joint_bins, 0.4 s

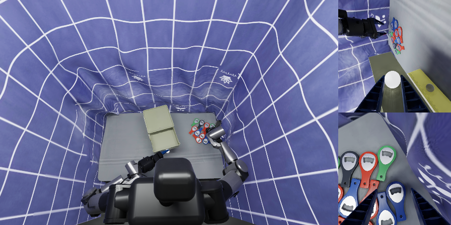R joints -34 -52 31 -78 145 -65 145, 477 -399 63, 38 -22 -90, -48 -88 1, 61. L joints -1 45 -44 -129 -157 -22 6, 301 -8 176, 52 -76 -38, -10 39 -92, 27. Camera 15 3 1351, 46 -3 -89, -2 -100 2

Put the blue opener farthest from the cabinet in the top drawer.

133 140 114 136 140 126 128 152 128 128 128 128 128 128 128 0
